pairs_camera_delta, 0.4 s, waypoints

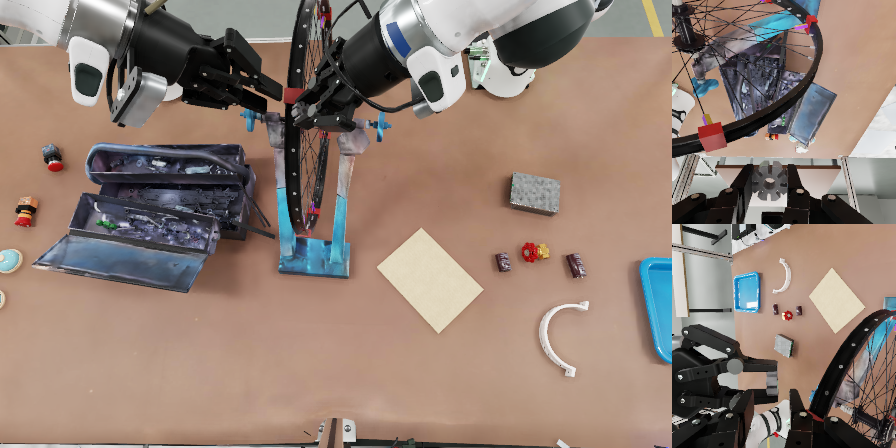R -94 -170 537, 75 21 62, -66 25 71, 34. L -43 -159 569, -66 25 71, 1 94 -33, 31. Camera 1062, -1 -33 -94

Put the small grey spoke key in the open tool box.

R: position x=+31 y=+8 z=+28 rotation rx=+0.1 ry=+0.0 rz=-0.1 grip=+1 | L: position x=+1 y=-1 z=+3 rotation rx=+0.3 ry=+0.2 rz=-0.1 grip=-31
